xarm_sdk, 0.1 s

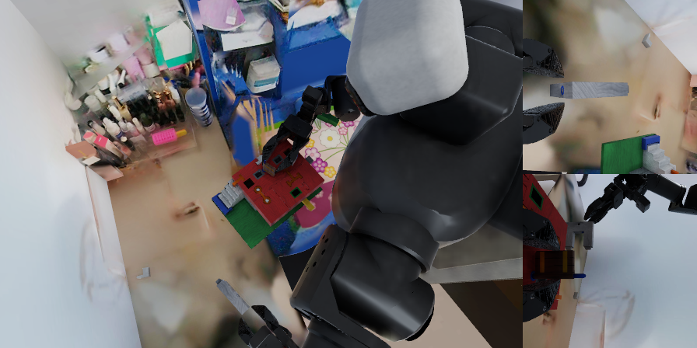R 261 -3 128, 7 100 0, 100 -7 0, 37. L 115 360 82, 68 -18 -71, -26 -97 0, 33. Camera 111 304 1000, 17 -30 -94, -86 -51 0
right.set_servo_cartesian([261.0, -2.8, 128.4, 95.6, -89.8, 170.5])
right.set_gripper_position(343)
left.set_servo_cartesian([114.7, 360.4, 82.0, -180.0, -44.6, -15.2])
left.set_gripper_position(301)

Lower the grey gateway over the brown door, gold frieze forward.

right.set_servo_cartesian([261.0, -2.7, 128.4, 88.4, -89.8, 177.6])
right.set_gripper_position(0)
left.set_servo_cartesian([133.3, 355.1, 65.9, -179.9, -44.9, -15.4])
left.set_gripper_position(307)
